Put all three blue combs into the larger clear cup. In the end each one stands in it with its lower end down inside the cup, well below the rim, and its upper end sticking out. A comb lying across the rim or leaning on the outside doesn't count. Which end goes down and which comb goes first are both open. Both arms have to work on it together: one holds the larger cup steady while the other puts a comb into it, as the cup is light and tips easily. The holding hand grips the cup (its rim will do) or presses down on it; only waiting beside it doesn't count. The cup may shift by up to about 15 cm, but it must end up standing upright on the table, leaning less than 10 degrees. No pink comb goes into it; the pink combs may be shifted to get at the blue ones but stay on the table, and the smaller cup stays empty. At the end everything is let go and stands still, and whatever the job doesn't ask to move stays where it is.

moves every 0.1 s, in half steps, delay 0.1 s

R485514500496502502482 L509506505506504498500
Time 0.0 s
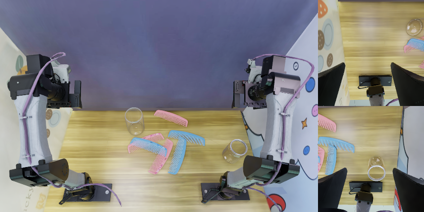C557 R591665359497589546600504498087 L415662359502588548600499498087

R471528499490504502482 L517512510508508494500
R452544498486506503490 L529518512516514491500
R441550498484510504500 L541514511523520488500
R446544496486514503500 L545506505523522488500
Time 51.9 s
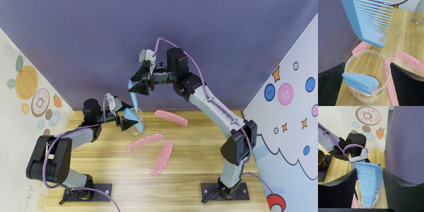C557 R475644370401510498498498600048 L477697370594509532532500405085

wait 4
R496514502
R494526500501500502490
R491554499
R492586497496500500490
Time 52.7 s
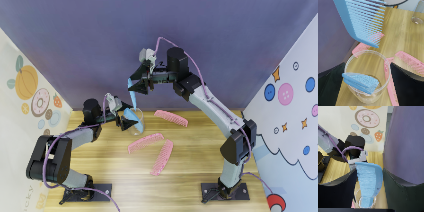C557 R474645371400507499498494600048 L477697370594509532532500405085

R498600490493500499490
R504596483495500498490
R509578479495500498490
R508570477498500494490
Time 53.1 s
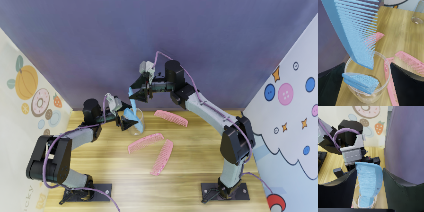C557 R473663372400509498498498600048 L477697370594509532532500405085

R506566478501500493490
R505560481503502492490
R501560482505502491490
R498558486508502492490
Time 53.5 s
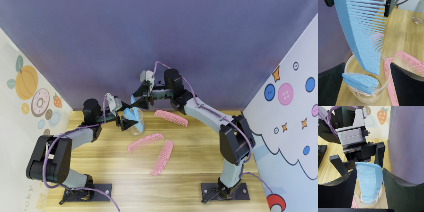C557 R474673371401513498498501600048 L477697370594509532532500405085

R494558485508500492490
R495558487505500491490
R494550490503500492490
R494552490501500493490
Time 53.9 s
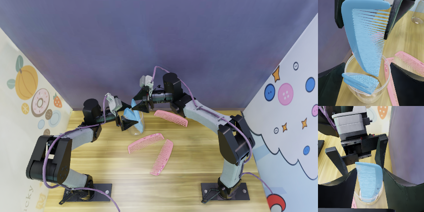C557 R474678370401515499498498600048 L477697370594509532532500405085

R494552490501500493490
R495550487501500493490
R495548489501500493490
R495546489
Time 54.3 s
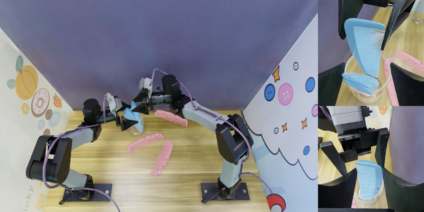C557 R474681370401516499498498600048 L477697370594509532532500405085

R495546489
R495546487
R495542487500500494490
R497534486
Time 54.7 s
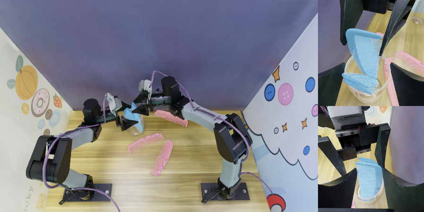C557 R473684370401517499498498600048 L477697370594509532532500405085

R497530486
R497528486
R497528486
R497528486
R498524490
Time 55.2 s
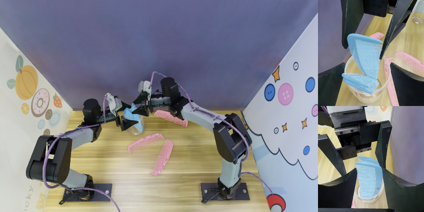C557 R473686369402518499498498600048 L477697370594509532532500405085

R500514496
R500506500
hold
hold
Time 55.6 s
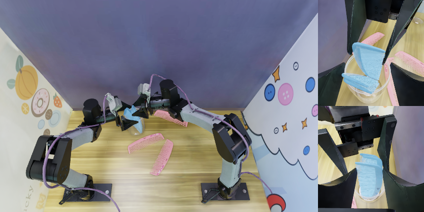C557 R473688369402519499498498600048 L477697370594509532532500405085

hold
hold
R499500498500500500514
R499500498500500500511
R500500500500500500508
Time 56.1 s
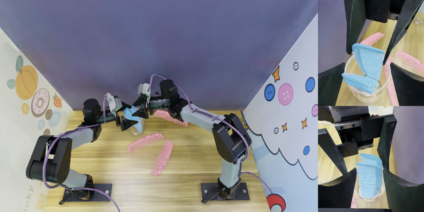C557 R473688369402519499498498600059 L477697370594509532532500405085

hold
hold
hold
R509492501
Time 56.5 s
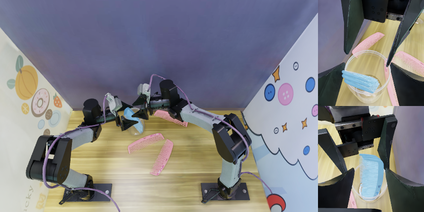C557 R473688369402519499498498600059 L477697370594509532532500405085

R517484499
R532466500
R547448498
R562418498504498505528 L500500500500500500514
R573392498510498509528
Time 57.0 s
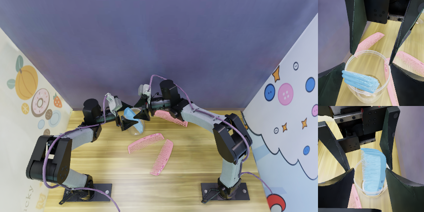C557 R477689368403524498499503600071 L477697370594509532532500405085

R557396496513498512516
R543404495513496512500 L500484496504500500500
R540418492510496509500 L501468493510502498500
R531432496509496507500 L501452491516502498500
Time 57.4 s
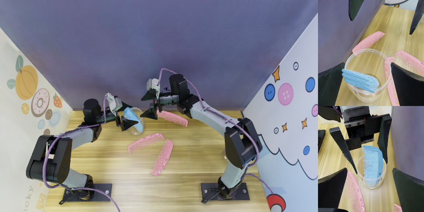C557 R485682368403523498499503600086 L477698370594511534534498406087

R522430500513496510500 L500436489523502497500
R512432497513496510500 L492430490520502496500
R510434498513498510500 L486432493514502498500
R511434500513498510500 L485436495510504498500
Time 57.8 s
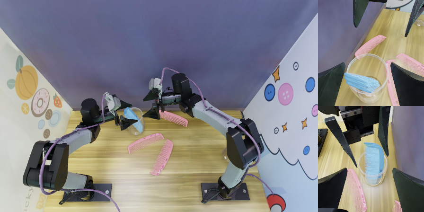C557 R486681368403523498498503600086 L476693369593509535535501406087

R511434500513498510500 L488434503516504498500
R509442501512498508500 L487430501520506496500
R506464498507498506500 L485438495518508497500
R502490499 L484440493516508498500
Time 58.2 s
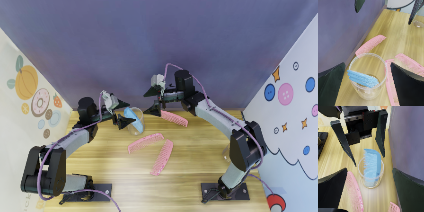C557 R487672368402518498497497600086 L473690369593509536537500407087

R501506502 L486440493516508498500
R499508503 L488440492519508499500
R499508503 L489440494519508499500
R499508503 L489442494519508499500
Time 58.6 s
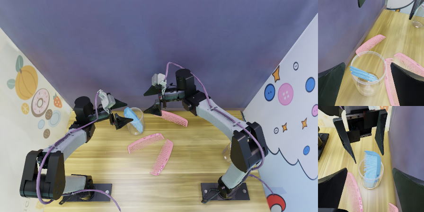C557 R487672368402518498497497600086 L471688368593509536537499407087

R499508503 L494444496519508499500
R499508503 L496448495519508499500
R499508503 L498452496519508499500
R499508503 L499452498518508497500
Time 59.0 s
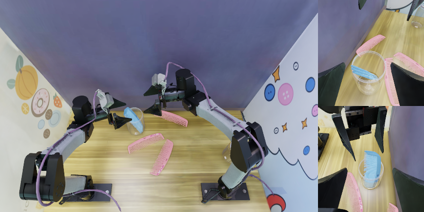C557 R487672368402518498497497600086 L470687368593509536536500407087

R499508503 L499454498518508497500
R499508503 L499454498516508498500
R499508503 L500462496513506499500
R499508503 L501474497508504499500
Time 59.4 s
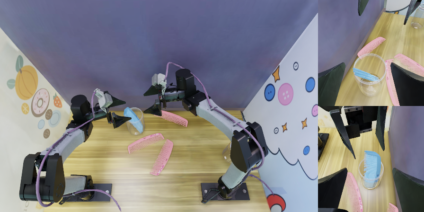C557 R487672368402518498497497600086 L470683368594506534534505406087

R499508503 L501492497
R499508503
R501506502
hold
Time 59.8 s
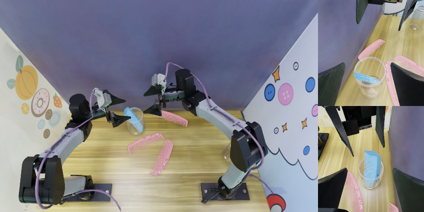C557 R487673368402518498497497600086 L470681367594505533533507406087

hold
hold
hold
hold
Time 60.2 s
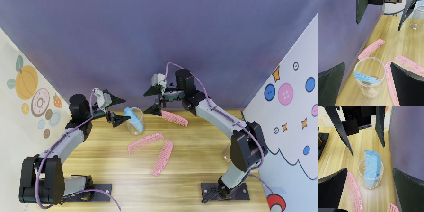C557 R487673368402518498497497600086 L470681368594505533533507406087

hold
hold
hold
hold
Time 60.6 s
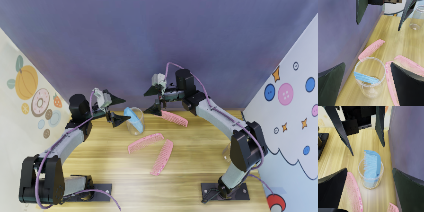C557 R487673368402518498497497600086 L470681368594505533533507406087

hold
hold
hold
hold
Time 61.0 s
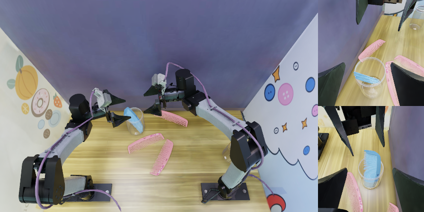C557 R487673368402518498497497600086 L470681368594505533533507406087

done
